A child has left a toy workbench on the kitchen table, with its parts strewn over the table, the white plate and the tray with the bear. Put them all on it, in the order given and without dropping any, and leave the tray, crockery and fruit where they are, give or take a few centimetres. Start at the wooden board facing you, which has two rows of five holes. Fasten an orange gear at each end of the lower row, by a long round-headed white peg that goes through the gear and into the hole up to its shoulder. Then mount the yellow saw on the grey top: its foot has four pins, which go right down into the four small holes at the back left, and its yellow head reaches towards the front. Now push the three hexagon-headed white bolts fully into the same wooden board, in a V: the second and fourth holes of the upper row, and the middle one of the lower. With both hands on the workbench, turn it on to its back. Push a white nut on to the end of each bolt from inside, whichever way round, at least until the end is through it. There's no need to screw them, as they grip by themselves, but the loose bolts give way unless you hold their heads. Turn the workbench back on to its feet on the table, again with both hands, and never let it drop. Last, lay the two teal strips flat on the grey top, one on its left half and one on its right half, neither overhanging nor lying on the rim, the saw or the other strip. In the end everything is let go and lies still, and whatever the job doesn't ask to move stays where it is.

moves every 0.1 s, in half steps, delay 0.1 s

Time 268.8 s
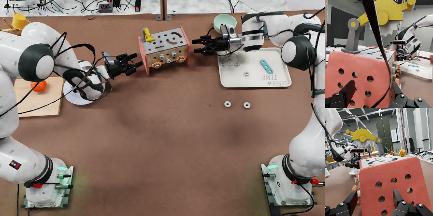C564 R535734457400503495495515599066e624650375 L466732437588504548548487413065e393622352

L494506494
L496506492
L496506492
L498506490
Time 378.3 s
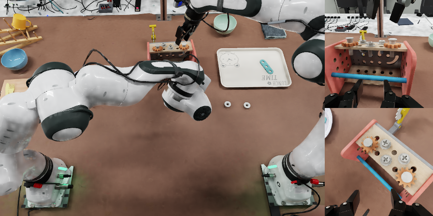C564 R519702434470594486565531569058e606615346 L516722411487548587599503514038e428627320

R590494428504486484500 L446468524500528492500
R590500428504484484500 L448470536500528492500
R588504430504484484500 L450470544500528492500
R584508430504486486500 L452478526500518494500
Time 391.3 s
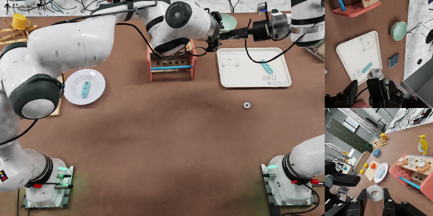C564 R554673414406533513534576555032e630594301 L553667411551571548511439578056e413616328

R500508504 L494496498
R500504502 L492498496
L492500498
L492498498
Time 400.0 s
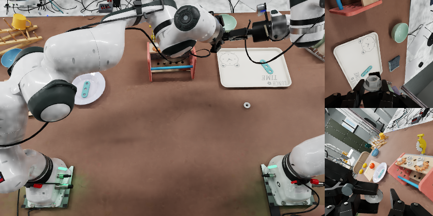C564 R554674415407534513535576554056e630594302 L556674415549572549511439579032e419622329

L500502506
L500502506
L498500506
L498500506
L498498504
R528490498
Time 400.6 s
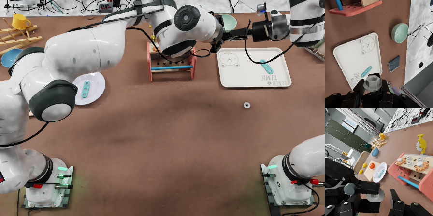C564 R554674415407534513535576554056e630594301 L556674415549572549511439579032e419623329

R556480494
R556478492
R550478490504494498460 L486508474508506506490
R536484490508488498460 L472514448514512514490
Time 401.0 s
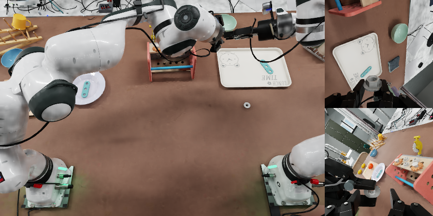C564 R560673416407535514537575555055e631594301 L556674416549572549511439579032e419622329

R522492490510486496460 L464518436520516518490e474450446
R500504506518478494460 L446522418524520524490e462434432
R480516518526472490476 L430522412528522526490
R474520524524474492485 L428516424524520524490
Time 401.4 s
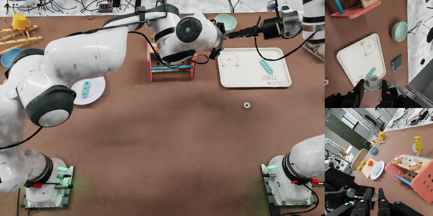C564 R563672415408536512536571561010e632594300 L556678409547572552521434572032e419620325

R462534536526470490495 L418520426524522524490
R450544542528464488500 L412526428528524526490
R458538534522470490500 L424524444520518520490
R454540540524468488500 L422530442522518520490
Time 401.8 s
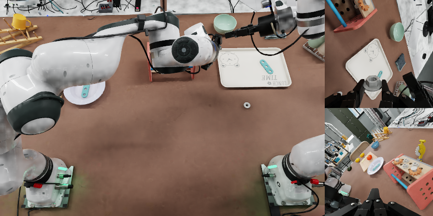C564 R559675418408540506531560574000e630595307 L549681400543570557537429559032e415613318

R452542542528464486500 L420534442524522524490
R446544544534460486500 L414540444528526526490
R440546548536456484500 L410546444530528530490e448458456
R438552550536456484500 L408550454530528530490e452462460
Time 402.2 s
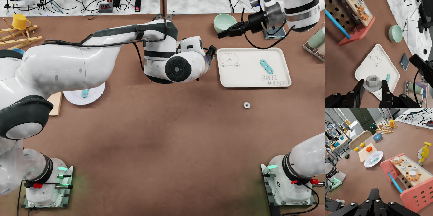C564 R554680423411546499523547585000e626597316 L542686394541567562552427544032e411609314

R440554552536456484500 L408552462530530530490
R440554552538456484500 L408556472528530530490
R442554554538458484500 L410558482528530530490
R442554554538458484500 L410560496528530530490
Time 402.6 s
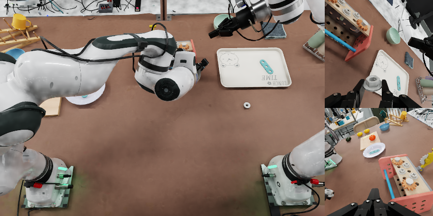C564 R546686428416554491508529595000e621600326 L533693392539562568569432523032e409607310

R440556556538458484500 L410562504528530530490
R440556556538460482500 L414564512526530528490
R442556556538460482500 L416564518524528528490
R454546544530470488500 L434550508516522520490
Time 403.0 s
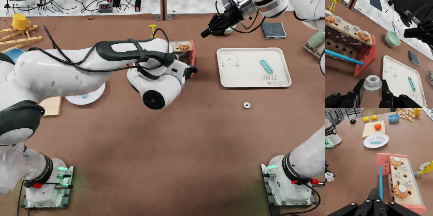C564 R539691434423562486491511599000e617604335 L523702397539556573581442501032e408606310

R456544542528470488500 L440552514516520520490
R458546540528470488500 L444558522516522522490
R462542536526472488500 L448558526516520520490
R458544538526472488500 L446564538516520520490e468504578
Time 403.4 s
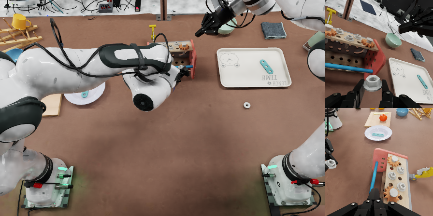C564 R534696439428568485478498598000e613608340 L516707402541553575587452487032e407607313

R456544538526472488500 L444562544516520518490
R456546538526472488500 L446560546516520518490
R456546538526470488500 L446560550516520518490
R456546538526470488500 L450562548518520520490
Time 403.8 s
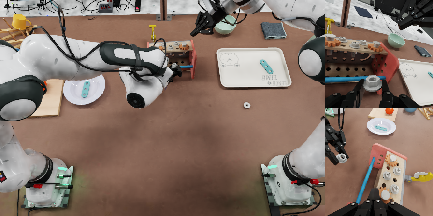C564 R529699443434574486467488594000e610612344 L509715411542550576589463475032e404609324

R454546538526470488500 L458562546518520520490
R464540530520478490500 L474546524512516514490
R462540530522476490500 L482544528512516512490
R460542532524474490500 L486542536514518512490e490526552
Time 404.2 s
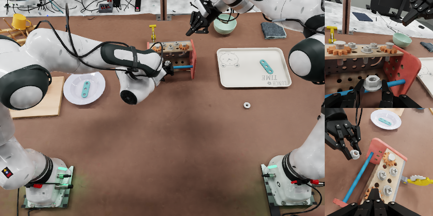C564 R525703447438578487457481588000e606615347 L502723420542547577591474467032e403611331

R460542532524472488500 L486544544514518512490e486530560
R450550538530468486500 L496550550508514510490
R446554542532466486500 L508550550504512508490
R452548536526472488500 L518536532502510506490
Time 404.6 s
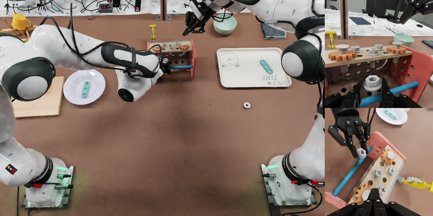C564 R521706451444583490445472579000e603619350 L499728429544544578590481460032e403616339

R454548534524472488500 L522526508500510504490e486528546
R458546532524472488500 L516518492500510504490e474518540
R462542532524474490500 L506510488500508504490
R466538526518478492500 L500506490500508504490
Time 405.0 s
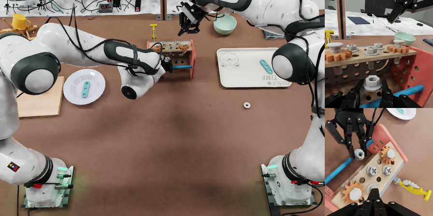C564 R516711455450586494435467568000e599624353 L501732433544544578590482459032e402620345

R470540518514482492500 L500504486500508502490
R476540512510486494500 L502504484500506502490e472504522
R480540508510488494500 L500506484e470506524
R482540504508488494500 L494506490
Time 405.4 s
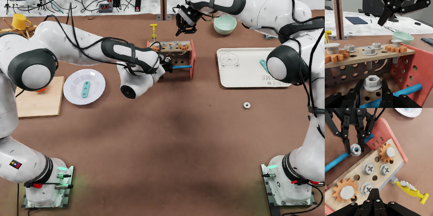C564 R514713457452587496430464562000e597627354 L502731432546544577588483457032e400621347

R482540502508488494500 L488506496
R480540500508488494500 L492504496
R482536500506490496500 L500498494e482504514
R484530500504492496500 L504496494e482504514
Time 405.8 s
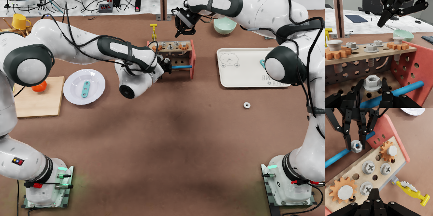C564 R513716458453588497428463559000e596628355 L501733432546545577589483457032e397622350

R486526500504492496500 L500496498
R488522500504494496500 L494502504
R488522500504494496500 L496502504
R488522500502494496500 L500502500
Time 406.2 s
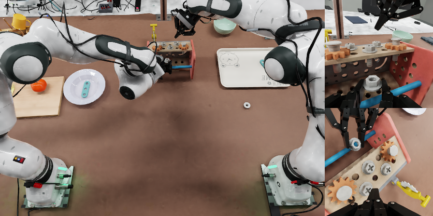C564 R513717458453588497428463559000e596629355 L501732432546544577589484457032e395622351

R488520500502494498500 L504502498
R492514502
R496508504
hold
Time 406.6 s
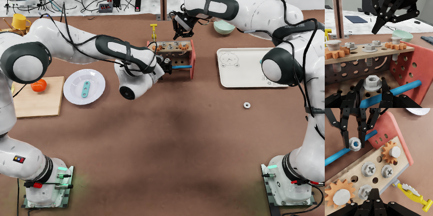C564 R511720457454589497426464556000e595630355 L501732431546544577588484456032e395622352

R502496502
R504496500
R504496498
R504498498
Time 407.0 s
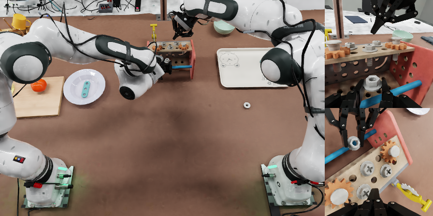C564 R510720458454589497426463556000e594631356 L501732431546544577589484456032e395622352

R504498496
R502498496
R502498496
R502498496
R502498496
R502498496
R502498496
R502498496
R502500496
R502500496
R502498496
R502498496
R502498496
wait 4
R508510494 L508510514
R512518492 L516520528502502500490
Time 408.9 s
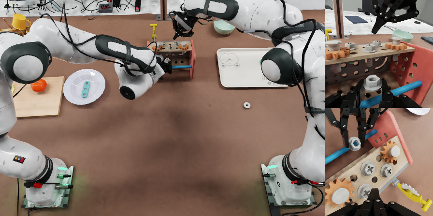C564 R511720458454589497426464556000e594630356 L501732432546544577589484457032e395623352

R514524492 L524530542
R512526494 L528538550504502502490
R508526496 L530538552e508564546
R502524498 L532534552e508562542
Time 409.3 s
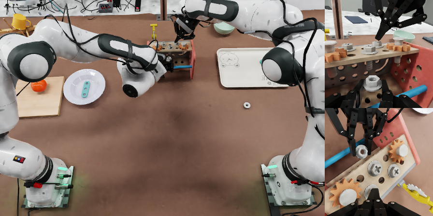C564 R513723456456589495425466556000e595630355 L504735437545544577589484457032e396627356

R500526494 L534528548
R500536486 L534522546
R502546480 L532516540
R504556476 L532512532
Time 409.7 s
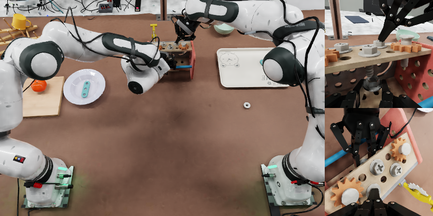C564 R514724456456590497425465556000e595629355 L506739444544544578589486458032e397635360

R504558474 L528508518
R504558474 L526506514
R504558474 L526506508500506500490
R504558474494498500500 L526504508500506500490
